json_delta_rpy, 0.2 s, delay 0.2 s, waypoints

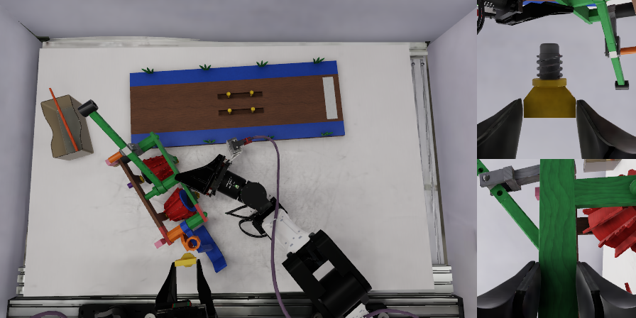R 365 123 106, 45 89 3, -4 5 -100, 29. L 176 86 250, 67 7 -74, -12 99 -1, 39. Camera 310 -6 841, 13 -1 -99, 0 -100 1

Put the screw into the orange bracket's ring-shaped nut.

{"right": {"position": {"x": -18.7, "y": 5.2, "z": 12.1}, "rotation": {"roll": 1.5, "pitch": 0.5, "yaw": 4.2}, "grip": 0.00}, "left": {"position": {"x": -0.1, "y": -0.2, "z": 0.6}, "rotation": {"roll": 0.0, "pitch": -0.1, "yaw": 0.2}, "grip": 0.00}}
